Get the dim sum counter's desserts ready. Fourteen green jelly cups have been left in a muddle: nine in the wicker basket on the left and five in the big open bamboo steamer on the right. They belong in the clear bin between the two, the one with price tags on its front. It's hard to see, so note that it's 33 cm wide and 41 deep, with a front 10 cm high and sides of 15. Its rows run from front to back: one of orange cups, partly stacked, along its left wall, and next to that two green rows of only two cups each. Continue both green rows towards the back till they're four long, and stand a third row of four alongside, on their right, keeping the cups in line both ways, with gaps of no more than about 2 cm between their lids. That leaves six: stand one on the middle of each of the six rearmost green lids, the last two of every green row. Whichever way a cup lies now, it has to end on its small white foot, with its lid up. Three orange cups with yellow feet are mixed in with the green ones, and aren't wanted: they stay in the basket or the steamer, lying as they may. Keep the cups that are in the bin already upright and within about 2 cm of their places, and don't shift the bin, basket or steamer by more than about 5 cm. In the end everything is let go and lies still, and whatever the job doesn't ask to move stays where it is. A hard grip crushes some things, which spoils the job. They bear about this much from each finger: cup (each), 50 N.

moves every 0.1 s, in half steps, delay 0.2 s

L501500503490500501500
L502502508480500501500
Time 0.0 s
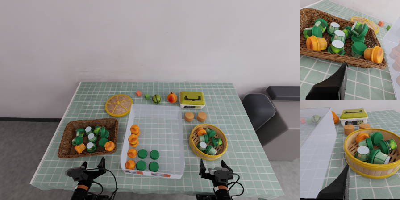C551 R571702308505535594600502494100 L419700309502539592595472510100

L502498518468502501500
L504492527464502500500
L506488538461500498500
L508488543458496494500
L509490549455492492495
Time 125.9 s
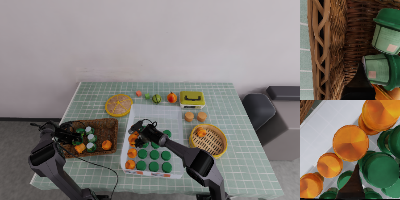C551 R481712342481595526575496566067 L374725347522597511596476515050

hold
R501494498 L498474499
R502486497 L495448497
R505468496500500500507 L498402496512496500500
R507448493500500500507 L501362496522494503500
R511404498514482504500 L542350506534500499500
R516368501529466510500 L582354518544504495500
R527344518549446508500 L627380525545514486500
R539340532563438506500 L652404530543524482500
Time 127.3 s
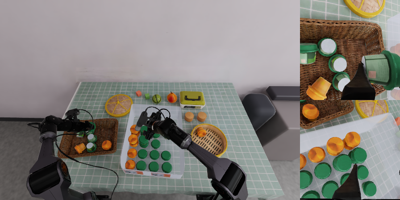C551 R489674349461576552539462584073 L408689354540582540591461490050

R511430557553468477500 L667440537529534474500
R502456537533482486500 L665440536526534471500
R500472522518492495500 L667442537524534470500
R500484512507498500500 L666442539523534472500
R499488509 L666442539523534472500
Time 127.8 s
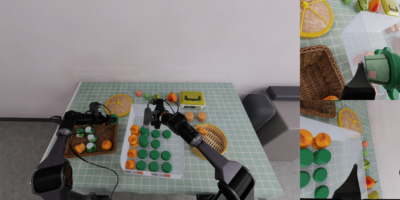C551 R493659359455560566511430571073 L443679361564565540577449461050

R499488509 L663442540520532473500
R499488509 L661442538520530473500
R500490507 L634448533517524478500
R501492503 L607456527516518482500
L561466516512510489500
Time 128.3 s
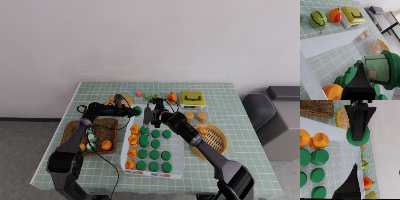C551 R493657360455559567511429570073 L477672368583548529554442440050

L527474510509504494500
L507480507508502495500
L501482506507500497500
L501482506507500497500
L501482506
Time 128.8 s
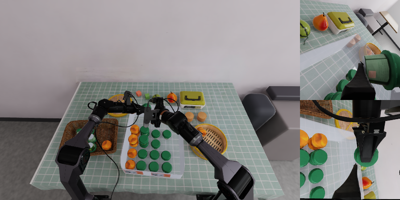C551 R493657360455558568512429569073 L488669370587542525547441434050

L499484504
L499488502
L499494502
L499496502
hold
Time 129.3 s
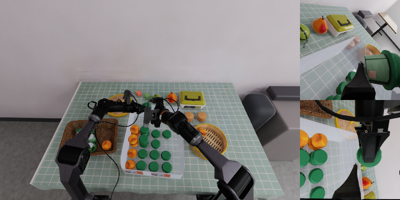C551 R493657360455558568512429569073 L488668371588541526547442433050

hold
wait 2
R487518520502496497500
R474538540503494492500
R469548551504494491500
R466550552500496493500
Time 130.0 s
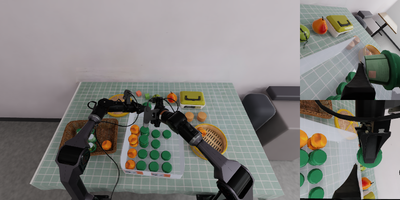C551 R492658362455558568510428568073 L488667371588541526547443433050

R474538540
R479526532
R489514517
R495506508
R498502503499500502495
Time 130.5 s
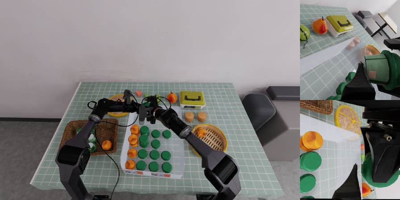C551 R487666370456560567505427568073 L488667371588541526547443433050

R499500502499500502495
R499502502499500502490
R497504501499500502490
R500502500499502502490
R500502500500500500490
